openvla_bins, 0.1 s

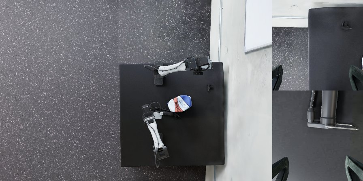R 118 173 1917, 11 -19 98, -8 98 20, 80. L 467 -184 1687, 48 -3 87, 0 100 4, 98. Camera 2014, -1 3 -100

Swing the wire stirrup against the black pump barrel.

126 127 138 139 123 128 180 128 128 128 128 128 128 255
